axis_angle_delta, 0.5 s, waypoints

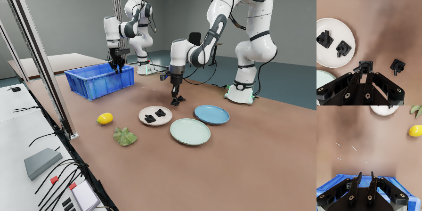R 523 -213 193, 0 2 -100, 99 14 0, 37. L 411 237 70, 1 0 -100, -92 -39 -1, 18. Camera 1082 696 479, -64 -59 -49, -67 74 0

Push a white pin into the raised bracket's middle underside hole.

right position: -0.7 5.4 -4.1; rotation: -0.77 -0.09 -0.63 1.3; gripper: 2.8
left position: -0.9 -0.1 3.9; rotation: -0.84 0.09 0.54 10.6; gripper: 0.0
